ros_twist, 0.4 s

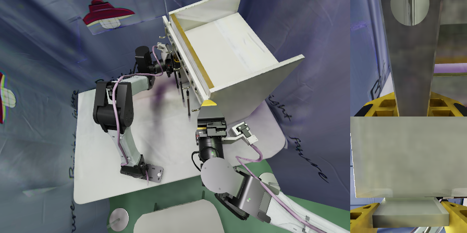R 212 -13 358, 97 23 -3, -3 -2 -100, 62. L 517 129 185, 53 -84 -9, -85 -53 1, 11. Camera 49 -4 734, 32 18 -93, 22 -97 -11

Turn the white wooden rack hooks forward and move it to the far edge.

right_twist: {linear: {x: 0.000, y: 0.001, z: -0.002}, angular: {x: 0.00, y: 0.00, z: 0.00}}
right_gripper: {position: 0.054}
left_twist: {linear: {x: 0.000, y: -0.001, z: -0.001}, angular: {x: 0.00, y: 0.00, z: 0.00}}
left_gripper: {position: 0.005}
